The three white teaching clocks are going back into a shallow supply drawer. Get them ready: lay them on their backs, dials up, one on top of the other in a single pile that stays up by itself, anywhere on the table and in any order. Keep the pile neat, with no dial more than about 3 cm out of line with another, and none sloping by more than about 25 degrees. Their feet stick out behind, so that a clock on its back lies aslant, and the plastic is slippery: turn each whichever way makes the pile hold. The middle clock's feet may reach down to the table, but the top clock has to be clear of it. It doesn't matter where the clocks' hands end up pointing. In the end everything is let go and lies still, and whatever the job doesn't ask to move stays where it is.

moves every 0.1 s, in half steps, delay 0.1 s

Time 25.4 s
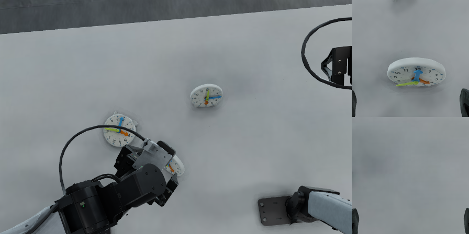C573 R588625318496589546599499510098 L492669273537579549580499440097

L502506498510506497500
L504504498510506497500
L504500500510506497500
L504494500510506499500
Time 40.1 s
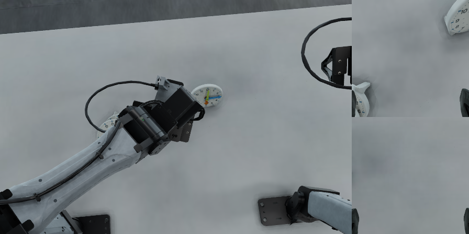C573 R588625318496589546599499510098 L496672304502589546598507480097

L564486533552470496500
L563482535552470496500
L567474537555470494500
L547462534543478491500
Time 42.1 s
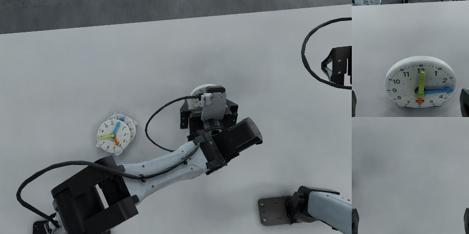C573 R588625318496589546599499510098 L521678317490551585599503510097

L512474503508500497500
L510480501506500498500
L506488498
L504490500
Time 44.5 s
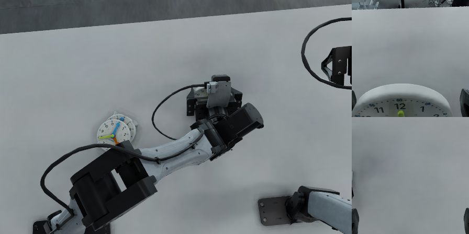C573 R588625318496589546599499510098 L526683327492548587600501509097

L487548485494500502500
L489542485
L489538487
L489534489
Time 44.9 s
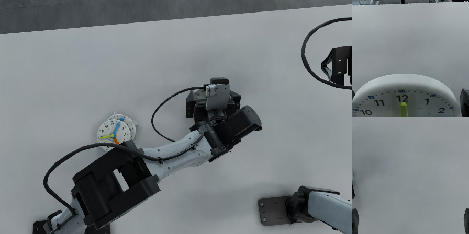C573 R588625318496589546599499510098 L525686326491548587600502509097

L489532489
L489532489
L489532489
L491526491
L496514496
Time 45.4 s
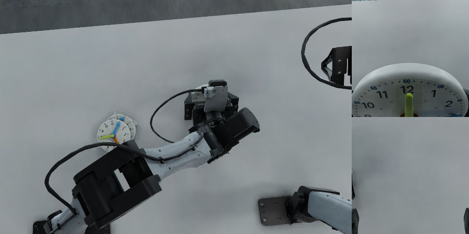C573 R588625318496589546599499510098 L524688326491549587600503509097

L500506498
L500502500498502500485
L500502500498500500485
L500502500500500500490
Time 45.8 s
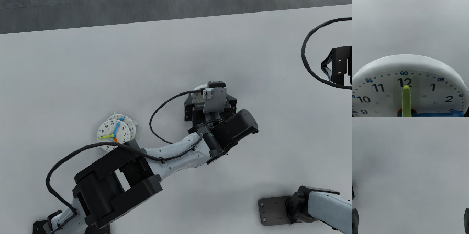C573 R588625318496589546599499510098 L524689325491550586600502509093

L500502500500500500491
L500502500500500502491
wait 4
L494470498496502502490
L488438495494502502490
L467424487484508501490
L455414482478512496490
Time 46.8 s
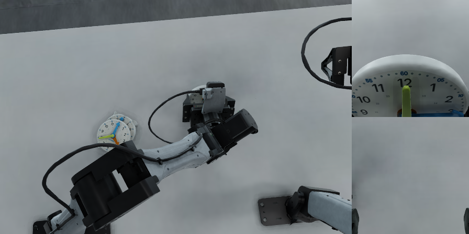C573 R588625318496589546599499510098 L522689323489553584599508508093

L453412484479514492490
L441418487475512492490
L431432484470514496490
L441446485474514496490
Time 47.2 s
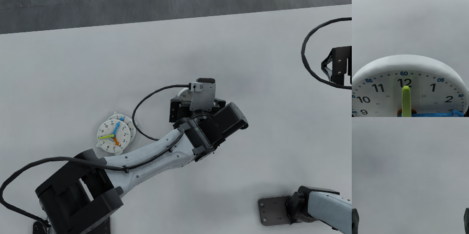C573 R588625318496589546599499510098 L513681319492566574599511501093

L443450481474516494490
L436452475470518496490
L441456479474516496490
L443450481474516494490
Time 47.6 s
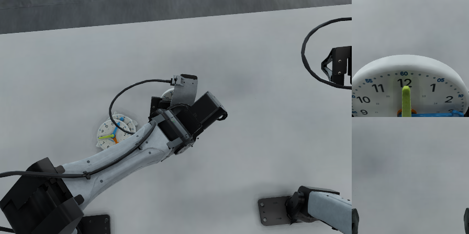C573 R588625318496589546599499510098 L502677314494579561599513493093

L438454473472520498490
L446456478476518496490
L445452480476518494490
L438456473472520496490
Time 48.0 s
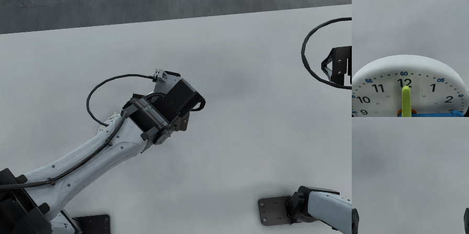C573 R588625318496589546599499510098 L491674310495589546598513485092

L447454482478518494490
L453444486481518490490
L449440482477520490490
L459440491485518489490
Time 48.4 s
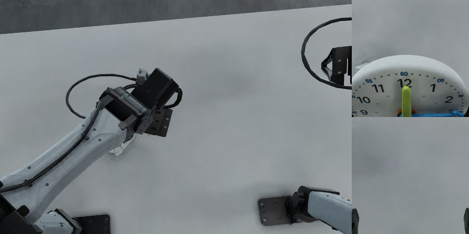C573 R588625318496589546599499510098 L479674304493596526596514476092

L458440493485520489490
L451444488481522490490
L460448495485518491490
L466458499487518491490
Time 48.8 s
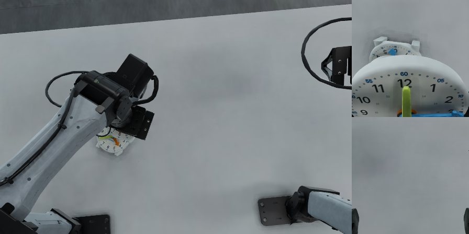C573 R588625318496589546599499510098 L468670299492599508594510469092

L470468498485516493490
L466478497482514495490
L482484505491512493490
L493492509494510494490
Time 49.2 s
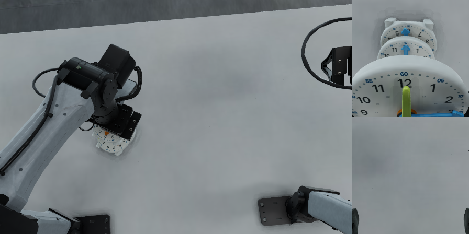C573 R588625318496589546599499510098 L462669297492600496592506462092

L499496510496506496490
L499498512494502498490
L497498512496502498490
L499496514498500496490
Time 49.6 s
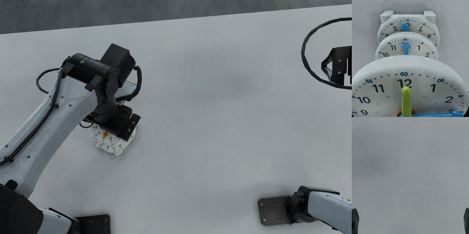C573 R588625318496589546599499510098 L461672296490599489591504459092

L497494514498500496490
L497496512498500496490
L499492514
L501486514502500494490
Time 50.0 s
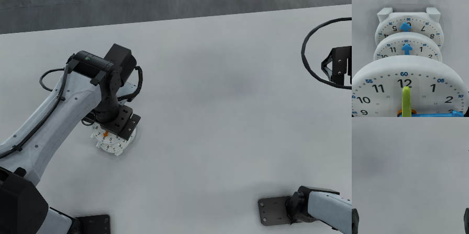C573 R588625318496589546599499510098 L461674296489598484591504458092

L501484512504500494490
L501482514504498494490
L501480514506498494490
L501480514506498494490
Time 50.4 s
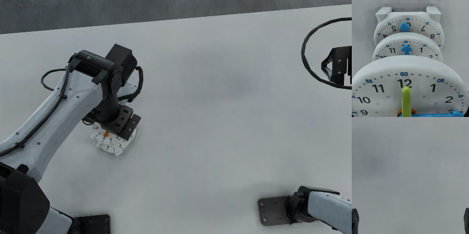C573 R588625318496589546599499510098 L461675296488598483591504458092

L501484510504500494490
L500488504
L500490502
L500492502
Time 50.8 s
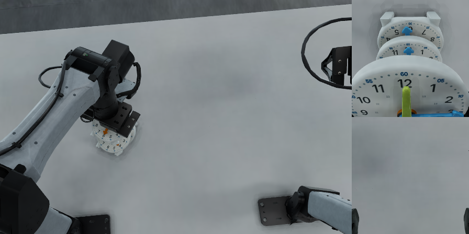C573 R588625318496589546599499510098 L461673298490598484591502459092

L500494502
L500494500
L500496500
L500496500
hold
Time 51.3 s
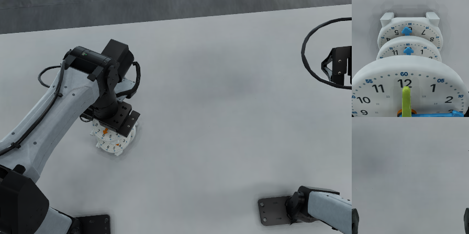C573 R588625318496589546599499510098 L461673298491598484591502458092

hold
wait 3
L498516496498500502490
L499530492494500504490
L497544490488500505490
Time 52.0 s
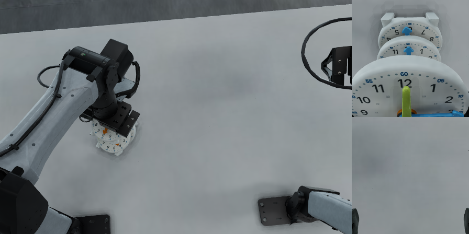C573 R588625318496589546599499510098 L461673298491599485591502458092

L495554488483500509490
L495552488483500509490
L495554488481500509490
L495550488483500509490
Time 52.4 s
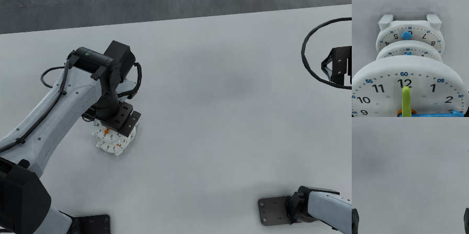C573 R588625318496589546599499510098 L461676298490598483591502458092

L497548488483500507490
L495546488485500507490
L495544488485500507490
L495542486485500507490
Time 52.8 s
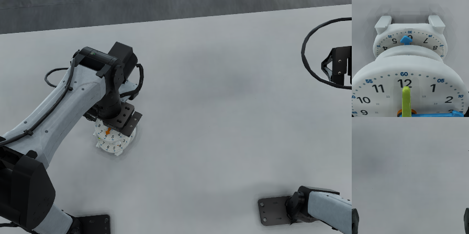C573 R588625318496589546599499510098 L461679298489597480591502458092

L495544486483500509490
L495544486483500507490
L495540486485500507490
L495532488490500505490
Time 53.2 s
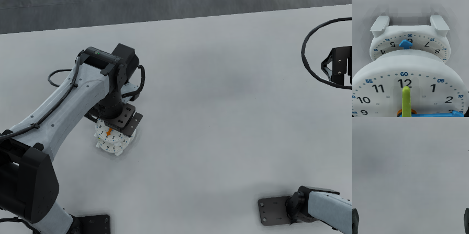C573 R588625318496589546599499510098 L461681298488596477591502458092

L495528488490500505490
L495528488490500505490
L495528488490500505490
L495528488490500505490
L495524488492500505490
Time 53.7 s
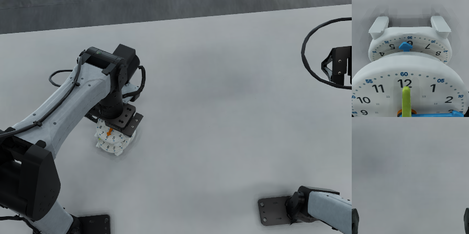C573 R588625318496589546599499510098 L461683298487596475591502458092

L497516492496500504490
L498508496
L498508496
L500506496498500502514
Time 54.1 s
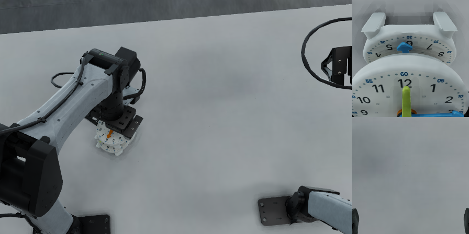C573 R588625318496589546599499510098 L460684297486595473591501458092

L500506496498500502506
L500506498
hold
hold
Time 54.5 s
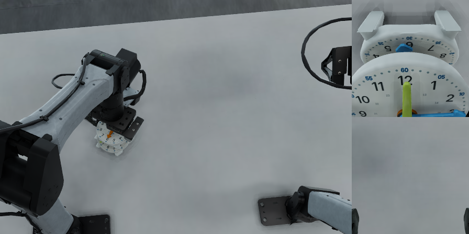C573 R588625318496589546599499510098 L460685296486595472591501458097

hold
L502488500504500498500
L500478498506500496500
L500460498510498495500
L500444498517500493500
L498420498525500490500
L497406492529500488500
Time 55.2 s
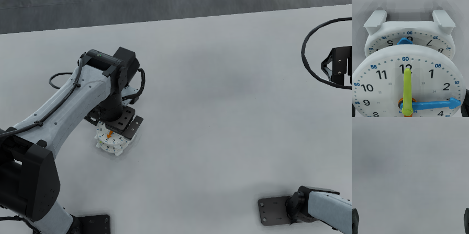C573 R588625318496589546599499510098 L460682297487596476591502458097

L493390483535500485500
L490380475539500483500
L492412479529500488500
L495452488515500493500
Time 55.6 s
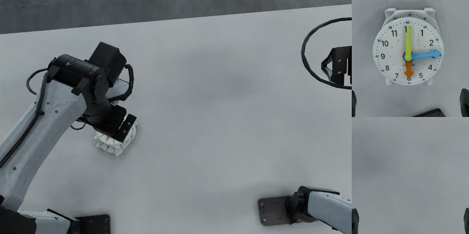C573 R588625318496589546599499510098 L460665295495600495591502459097

L496486494
L498492496
L498494496
L498494496
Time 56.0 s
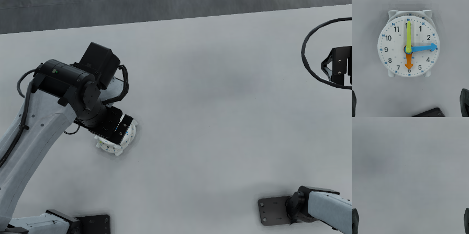C573 R588625318496589546599499510098 L459662294496600498591502459097

L500494496
L500494498
L500494500
L500494500
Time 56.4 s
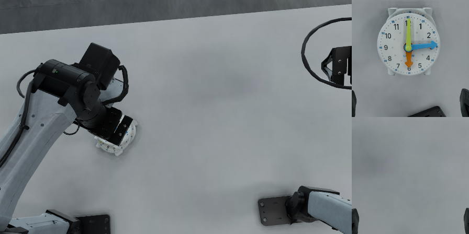C573 R588625318496589546599499510098 L459662293496600498591502459097

L500494500
L500494500
L500494500
L500496500
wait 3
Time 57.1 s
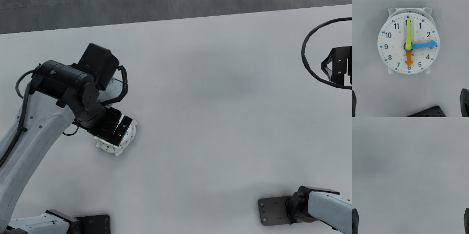C573 R588625318496589546599499510098 L459662293496600498591502459097

hold
hold
hold
hold
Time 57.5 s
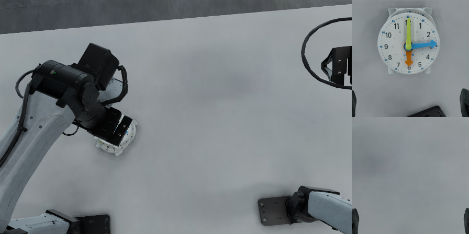C573 R588625318496589546599499510098 L459662293496600498591502459097

hold
hold
hold
hold
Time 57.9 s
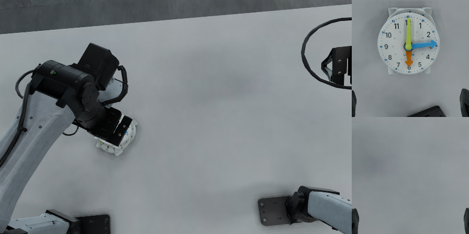C573 R588625318496589546599499510098 L459662293496600498591502459097

hold
hold
hold
hold
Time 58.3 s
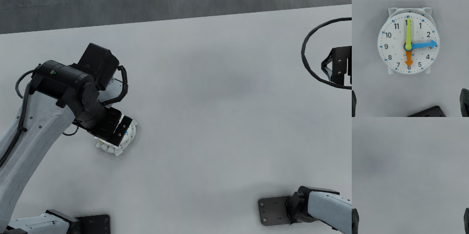C573 R588625318496589546599499510098 L459662293496600498591502459097

done
